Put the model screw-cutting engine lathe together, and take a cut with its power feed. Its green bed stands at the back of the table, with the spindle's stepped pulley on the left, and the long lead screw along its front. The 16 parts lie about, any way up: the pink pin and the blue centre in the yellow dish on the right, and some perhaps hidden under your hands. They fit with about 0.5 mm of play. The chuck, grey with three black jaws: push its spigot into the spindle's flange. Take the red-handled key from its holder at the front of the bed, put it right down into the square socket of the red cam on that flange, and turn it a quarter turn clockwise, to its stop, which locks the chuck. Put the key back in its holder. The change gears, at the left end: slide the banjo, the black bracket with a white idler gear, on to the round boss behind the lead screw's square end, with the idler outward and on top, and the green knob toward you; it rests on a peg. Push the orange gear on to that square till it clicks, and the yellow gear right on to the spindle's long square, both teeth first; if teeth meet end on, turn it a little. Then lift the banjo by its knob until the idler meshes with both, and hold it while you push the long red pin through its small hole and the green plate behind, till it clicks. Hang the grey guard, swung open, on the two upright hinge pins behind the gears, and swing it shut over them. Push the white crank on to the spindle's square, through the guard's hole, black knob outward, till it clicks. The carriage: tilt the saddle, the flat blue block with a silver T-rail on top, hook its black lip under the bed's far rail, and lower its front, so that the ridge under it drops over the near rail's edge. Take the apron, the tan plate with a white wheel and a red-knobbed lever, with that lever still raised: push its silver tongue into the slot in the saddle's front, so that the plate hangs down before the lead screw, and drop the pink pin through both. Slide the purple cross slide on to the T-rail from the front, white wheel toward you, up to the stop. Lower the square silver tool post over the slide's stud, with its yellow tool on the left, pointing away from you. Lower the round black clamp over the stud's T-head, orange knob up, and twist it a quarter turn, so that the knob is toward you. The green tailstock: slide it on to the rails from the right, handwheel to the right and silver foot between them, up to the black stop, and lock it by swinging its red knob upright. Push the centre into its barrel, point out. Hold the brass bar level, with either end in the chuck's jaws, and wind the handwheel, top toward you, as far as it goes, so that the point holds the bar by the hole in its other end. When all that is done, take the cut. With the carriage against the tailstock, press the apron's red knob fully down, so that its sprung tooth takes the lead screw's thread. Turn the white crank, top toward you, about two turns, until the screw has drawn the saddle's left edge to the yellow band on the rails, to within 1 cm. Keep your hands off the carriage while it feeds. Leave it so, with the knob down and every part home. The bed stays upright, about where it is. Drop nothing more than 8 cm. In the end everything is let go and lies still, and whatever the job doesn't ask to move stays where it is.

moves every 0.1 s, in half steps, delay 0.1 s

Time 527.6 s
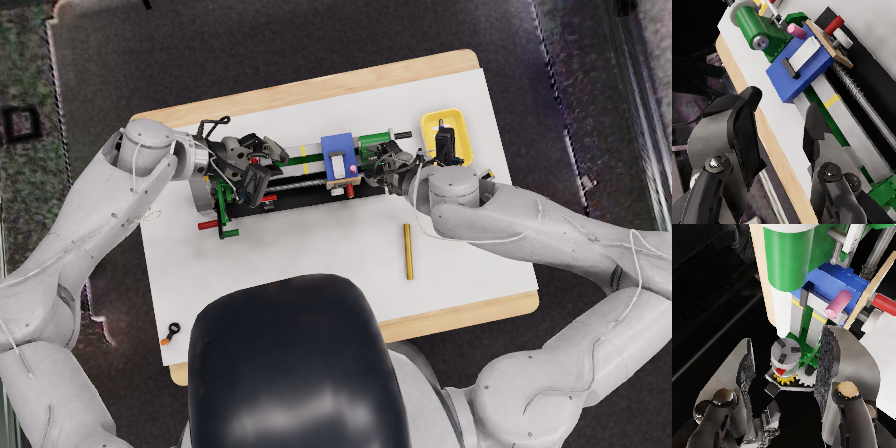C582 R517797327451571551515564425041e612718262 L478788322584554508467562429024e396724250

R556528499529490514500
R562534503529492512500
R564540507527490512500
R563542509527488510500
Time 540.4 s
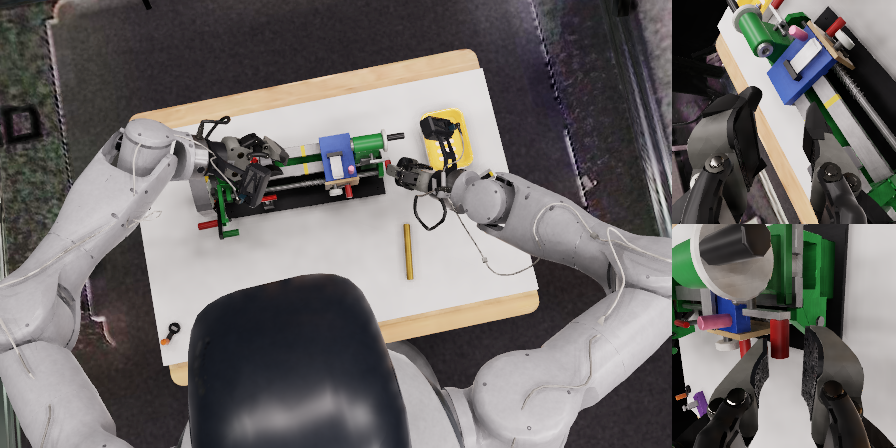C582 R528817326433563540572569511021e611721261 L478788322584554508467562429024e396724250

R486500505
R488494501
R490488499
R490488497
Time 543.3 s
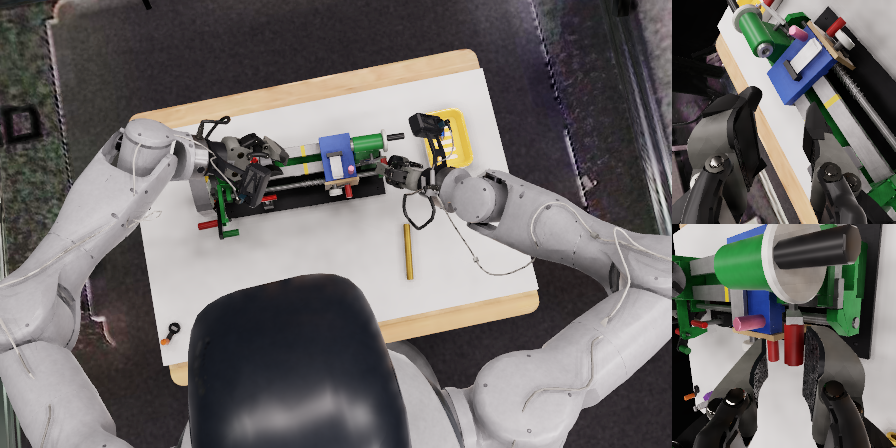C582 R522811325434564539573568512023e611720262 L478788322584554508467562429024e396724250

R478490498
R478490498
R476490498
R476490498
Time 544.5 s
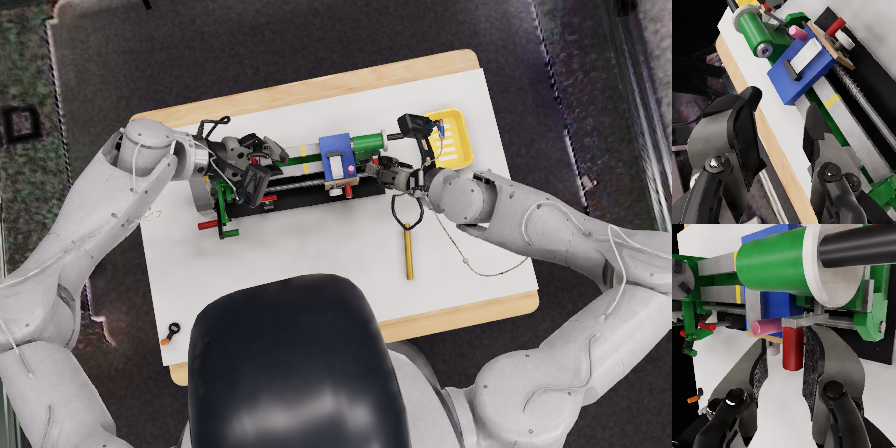C582 R517810324434564540573568512023e610721263 L478788322584554508467562429024e396724250

R482496497
R484494497
R486494497
R488494497
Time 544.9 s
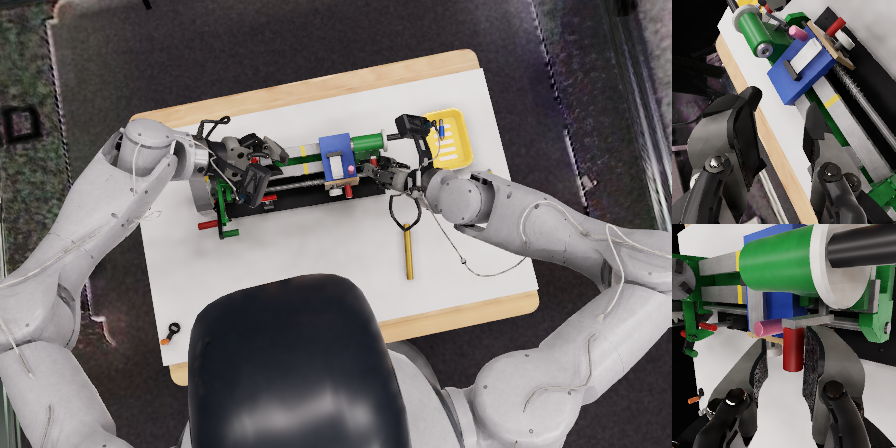C582 R516811324434564540573568512023e610721263 L478788322584554508467562429024e396724250

R488494497
R488494497
R488494497
R488494497
R488494497
R488494497
R490494497
R507484491
R521476484
R532464480
R537460485500498498500
R544462504497496482500
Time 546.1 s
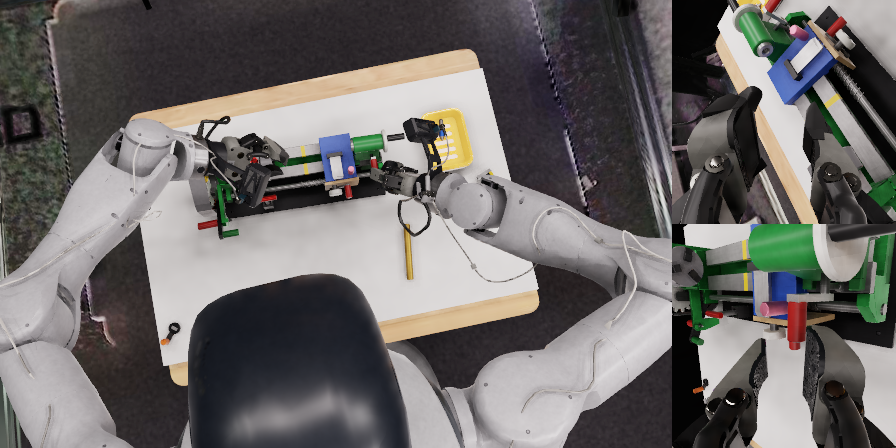C582 R520806320433563538572569513023e613717260 L478788322584554508467562429024e396724250

R550468526497492468500
R553472544499492468500
R560484551501494468500
R543494536502498478500
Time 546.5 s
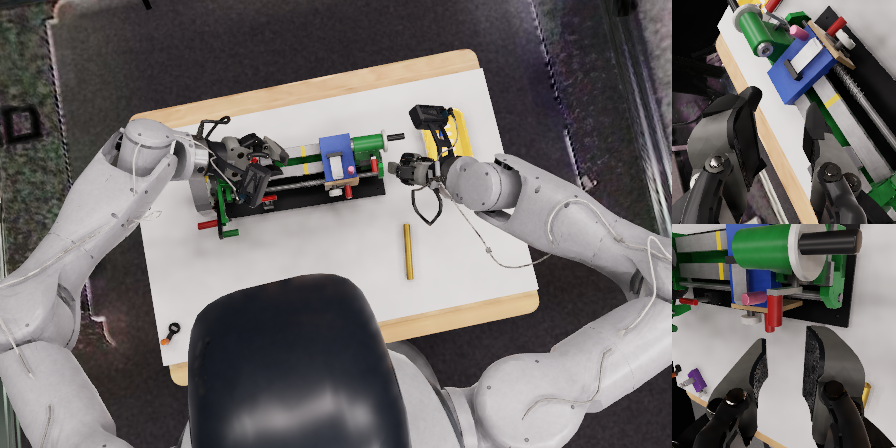C582 R530802324445578532584553515023e615712259 L478788322584554508467562429024e396724250

R537502535499500482500
R551516536496498474500
R551512538498500476500
R547518536498502478500
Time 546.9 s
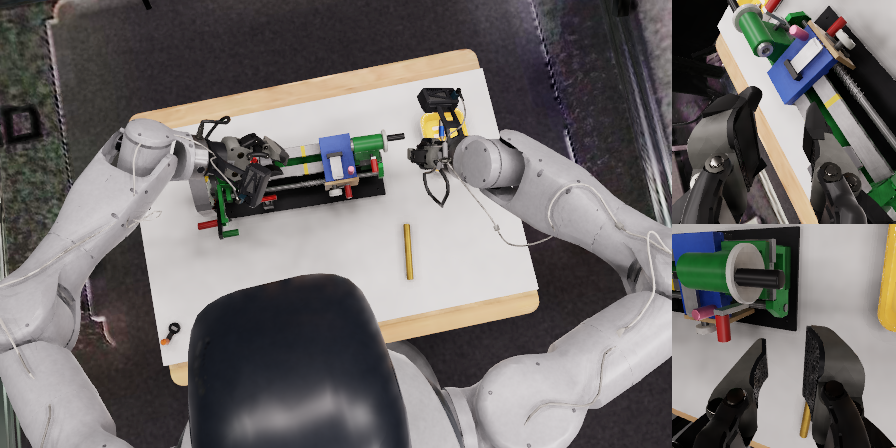C582 R539803330458586530591539516023e614711262 L478788322584554508467562429024e396724250

R557528539496502474500
R551526534498502476500
R545532534498502478500e480516520
R548544530496504474500e472522526
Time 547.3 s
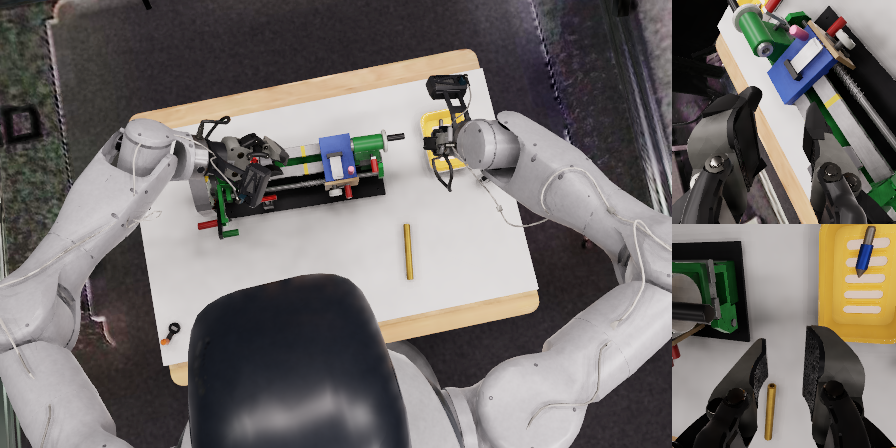C582 R549808337473592528596523515023e610712266 L478788322584554508467562429024e396724250

R542544527496506476500
R529544518498504480500
R523546514497504482500
R519546508497504484500
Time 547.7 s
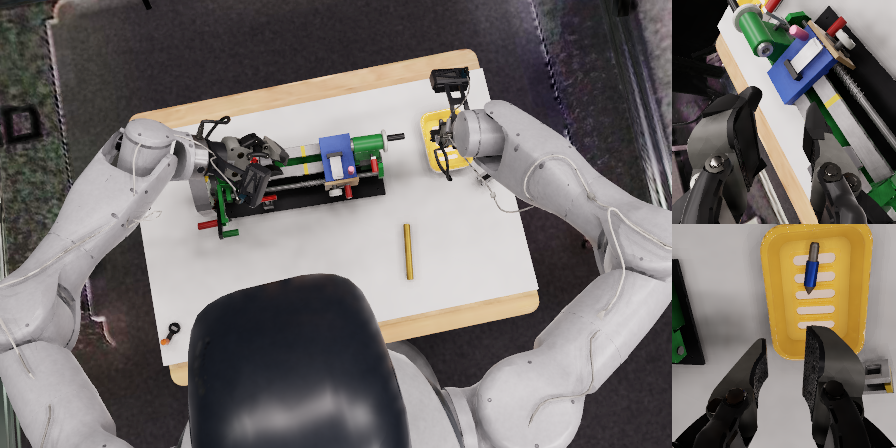C582 R556816342489596527599508511023e605715271 L478788322584554508467562429024e396724250

R517538507499504488500
R516530505499504490500
R514518503499502492500
R506516502
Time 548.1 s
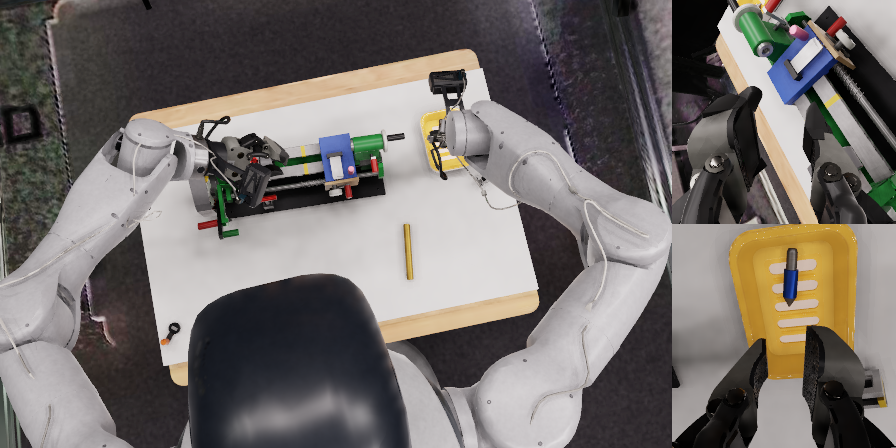C582 R558822344497596526600501509023e600718274 L478788322584554508467562429024e396724250

R506516502
R506518502
R506518504
R506518502
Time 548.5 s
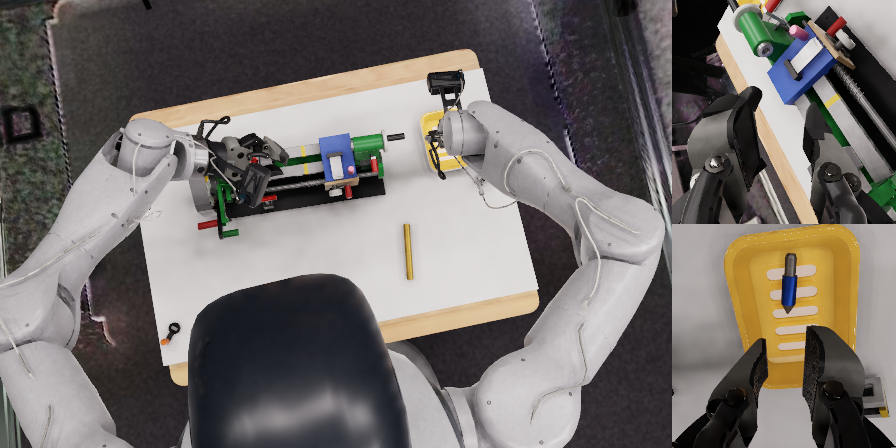C582 R558825345497596526600500509023e598719275 L478788322584554508467562429024e396724250

R506516502
R506510500
R506506500
R506504500
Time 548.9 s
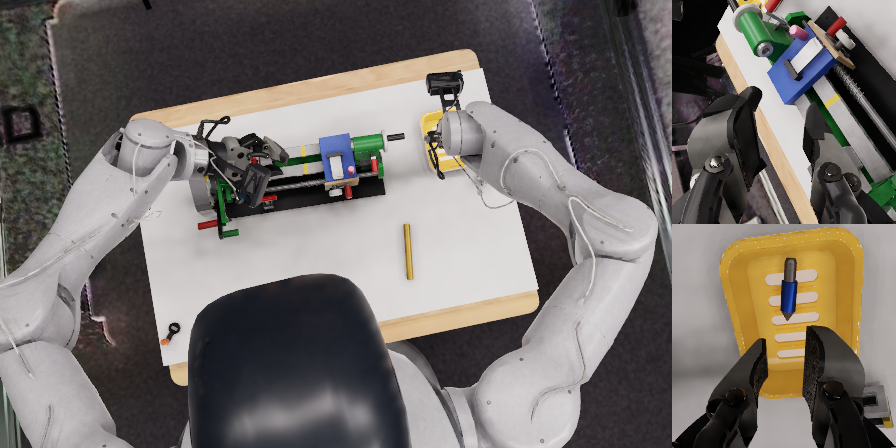C582 R558827345498597526600500509023e597721276 L478788322584554508467562429024e396724250

R506502500
R506502500
R506502500
R506502500
R506502498
R506502498
R504502498
R504502498
R504502498
R504502498
R504502498
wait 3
R502506502500502500500
R502510504500504500500
R500514504500506500500
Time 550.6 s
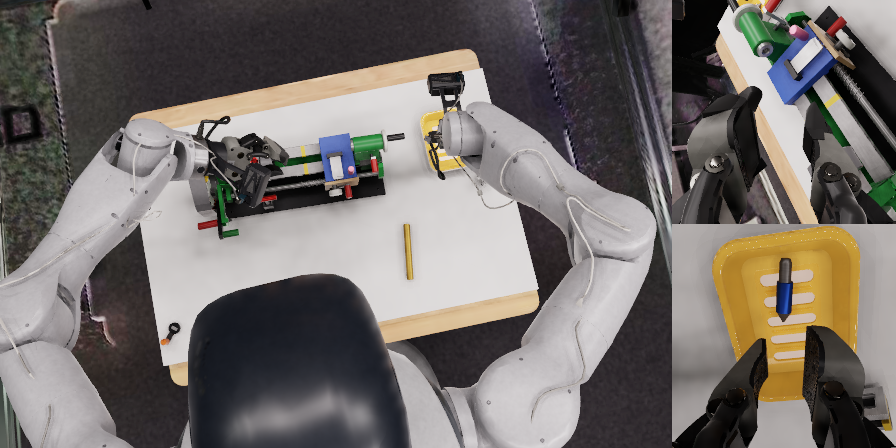C582 R559829345498597526600499508023e597721276 L478788322584554508467562429024e396724250

R496512506
R496512506500504500500
R496512506
R496514506500504500500
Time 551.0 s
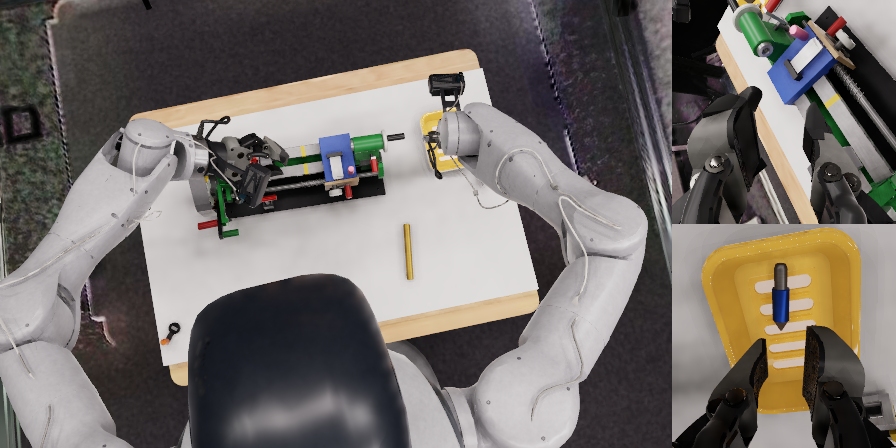C582 R560831346500597526600499505023e595723277 L478788322584554508467562429024e396724250

R496512506
R496510506
R496510506
R498512506
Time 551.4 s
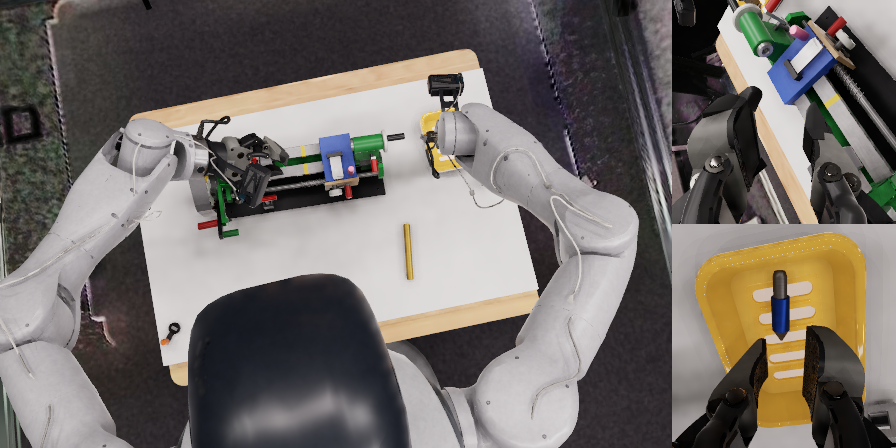C582 R559834346500597526600499503023e593725277 L478788322584554508467562429024e396724250

R498508506
R498508506
R496510506
R496510504
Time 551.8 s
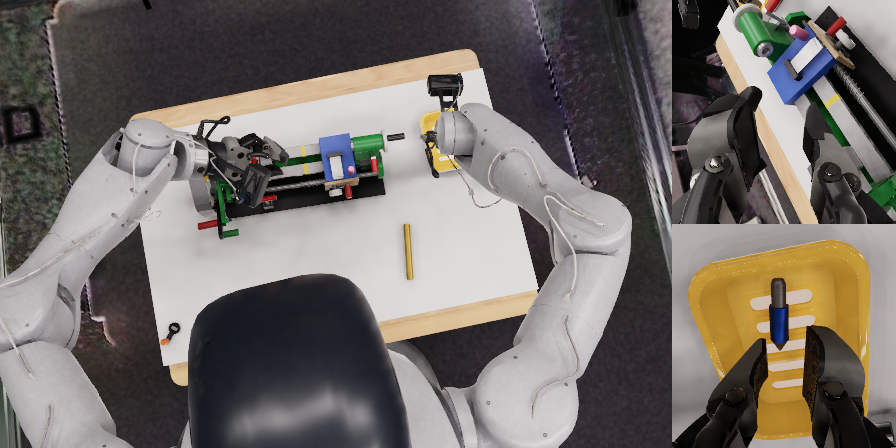C582 R559836347500597526600499503023e591726278 L478788322584554508467562429024e396724250

R496508504
R496504504
R496500504
R496498504
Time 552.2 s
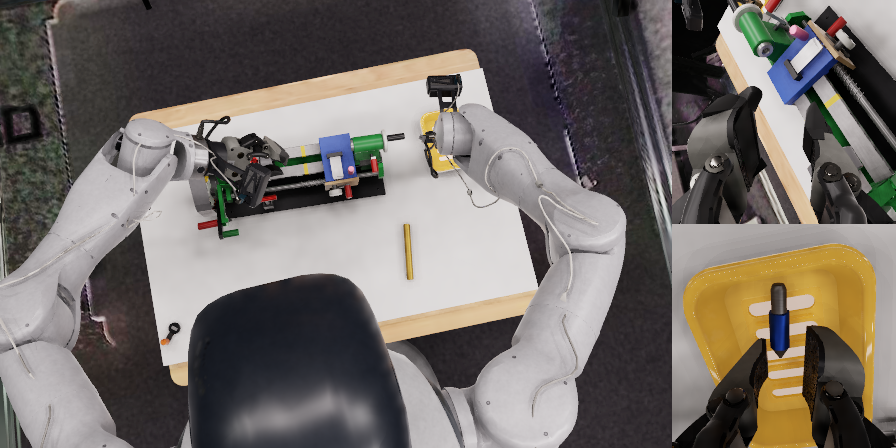C582 R559838347500597526600499503023e590727278 L478788322584554508467562429024e396724250

R498498502
hold
hold
R500500502500500502477
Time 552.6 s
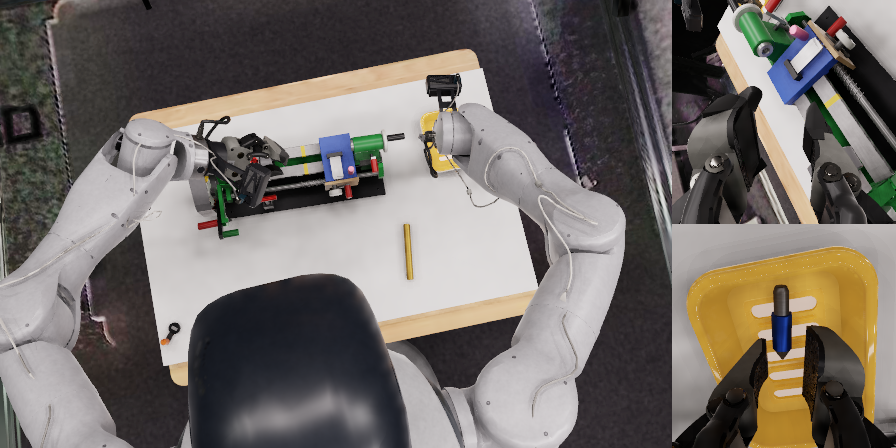C582 R559838348500597526600499503023e590727278 L478788322584554508467562429024e396724250

R500500502500500502477
R502500500500500500489
R500500498500500500490
R500500498500500500490
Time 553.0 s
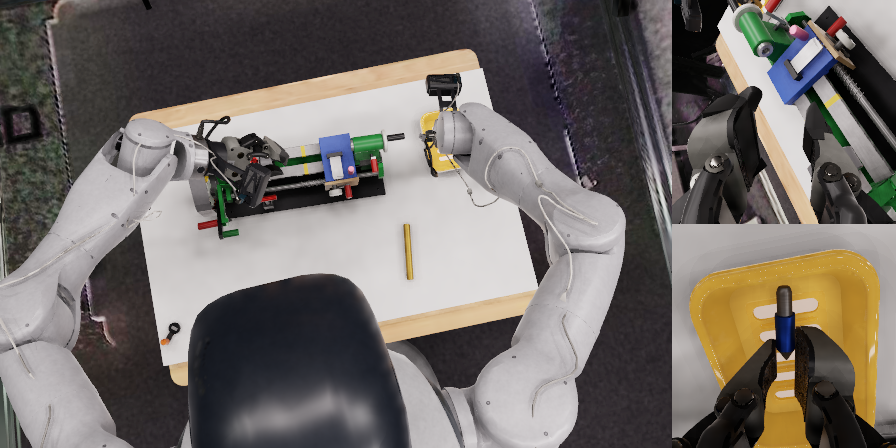C582 R559838348499597526600500503011e590727278 L478788322584554508467562429024e396724250

hold
hold
R502484500
R502470500
R502460504
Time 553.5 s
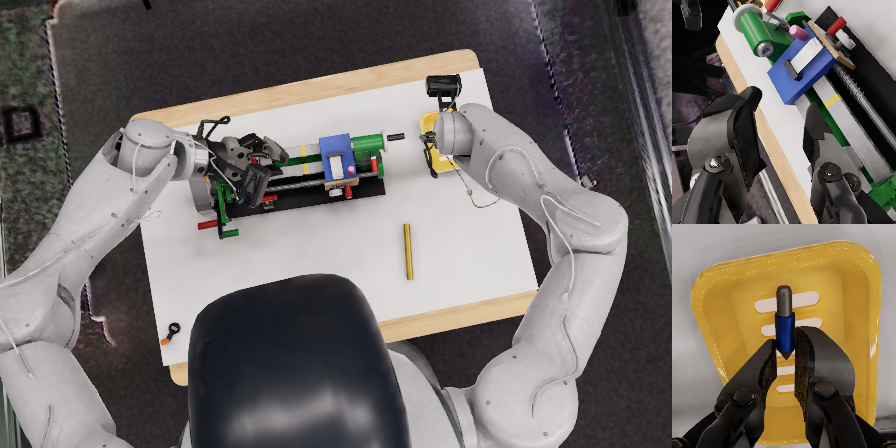C582 R559836347499597525600500503011e591726278 L478788322584554508467562429024e396724250

R502458504
R502474504
R502490504
hold
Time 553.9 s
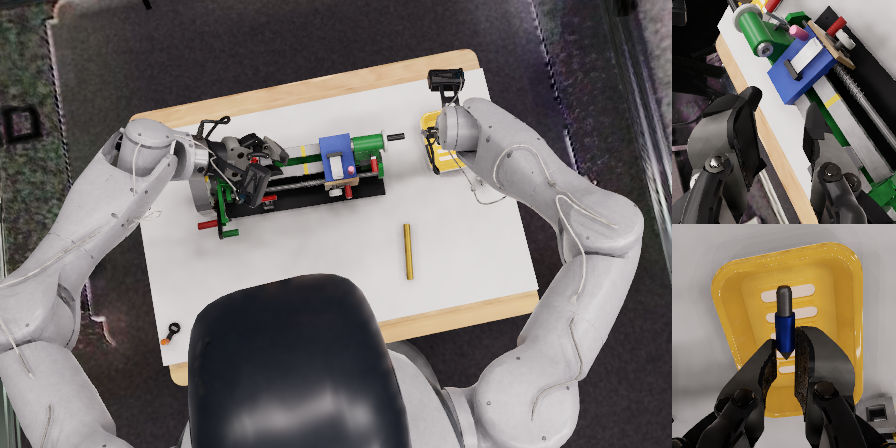C582 R559830347499597526600500503011e595722277 L478788322584554508467562429024e395724250

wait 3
R492456499509502513490 L500472502488492497500
R482412499520504526490 L500444504478484496500
R482396501524508532490 L501432510478482494500
R480402496522508532490 L501436510478482494500
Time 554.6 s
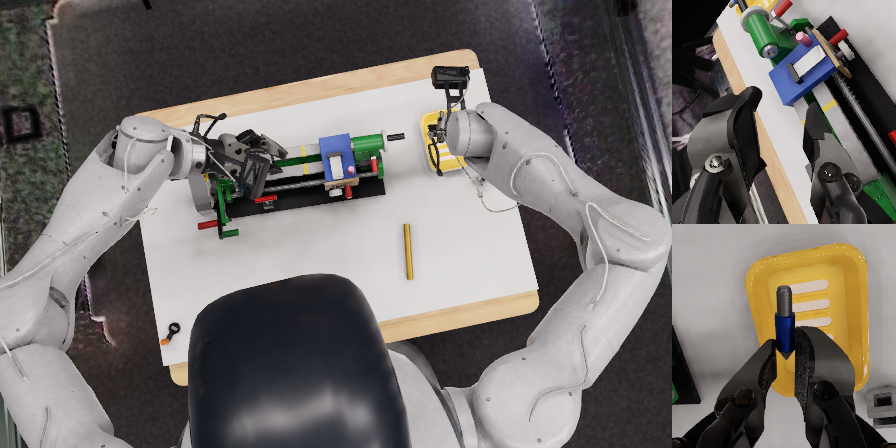C582 R555820347488593534599512502011e602719272 L478781322584553508474554420024e394722249

R472414494522510530490 L499446510476482494500
R469424491520512530490 L501450512477482492500
R465434487518514532490 L501458512476482494500e492474505
R463438489520516532490 L499464510474482494500e491468507
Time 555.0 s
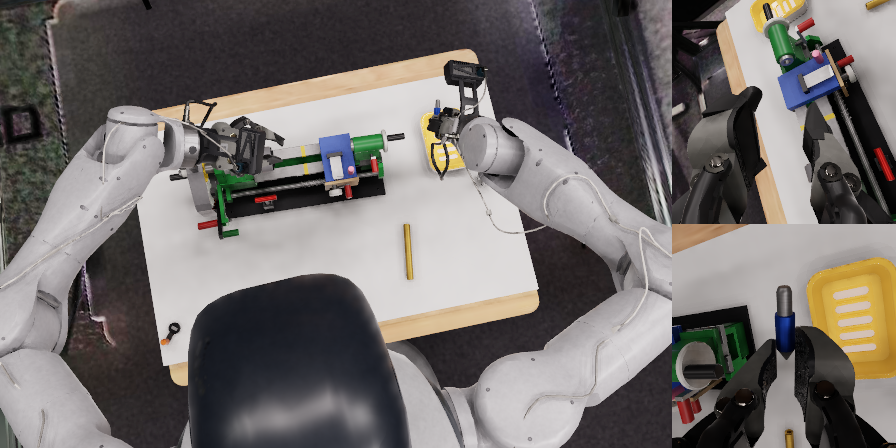C582 R549802347472582550594534498011e613715262 L478771324585551511488539408024e392721248

R457450485518516530490 L495472512476482498500
R453458482514518527490 L497478512476482496500
R449464484512520527490 L501478512476482494500
R445468484512520529490e499524488 L499480514476482494500e497468512
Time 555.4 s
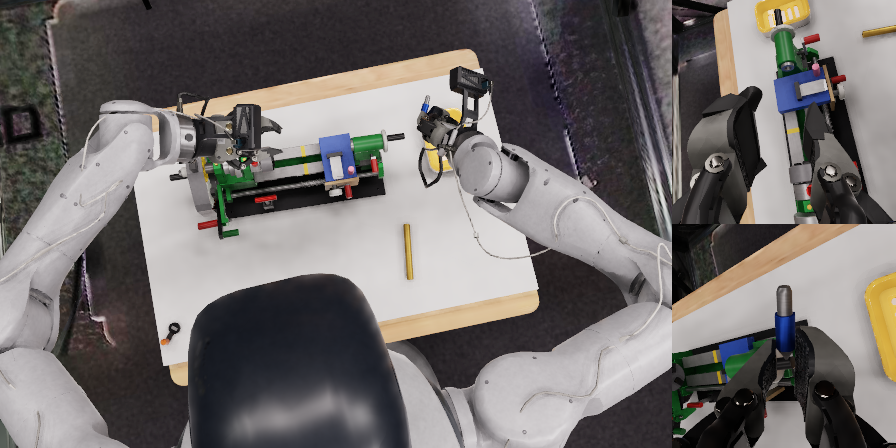C582 R540791345464568564584553491011e616715256 L478766326585550513503521402024e390717249

R443476481512522529490e493534493 L499484514474482496500e497462514
R437484479508524527490 L493494513474482500500
R432490476504524526490 L495496514476482496500
R427486480504526526490 L499496514476482496500
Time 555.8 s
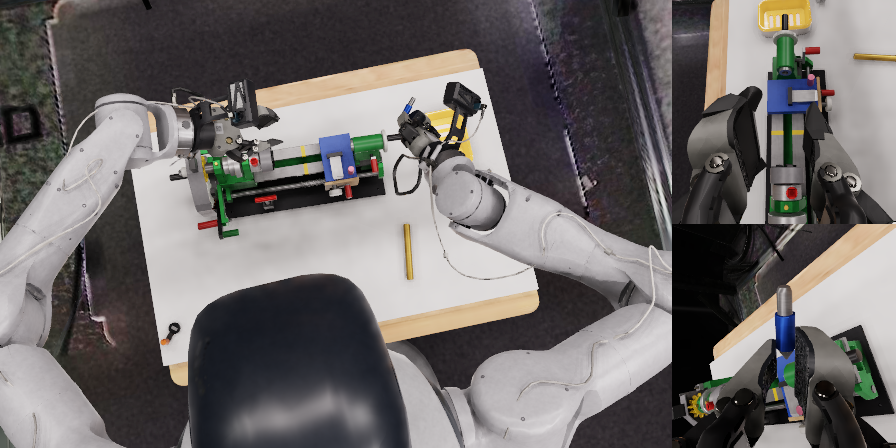C582 R529785343465554576570569482011e614721256 L478762329586549515517501401024e390712251

R428492478502528524490 L497498514474482496500
R426494478500528524490 L499498514474482496500
R426502478496530522490 L497504514474482496500
R425506480494530522490 L499506512476482496500
